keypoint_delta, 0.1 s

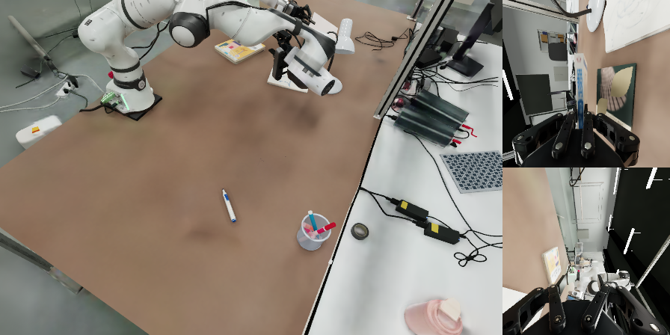R 123 605 1100, -55 -1 84, 1 -100 0, 70. L 383 739 1549, 89 36 -28, -34 93 11, 16. Camera 862, 5 80 59, 100 -6 0

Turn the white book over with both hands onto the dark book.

L501502499505487498495516502
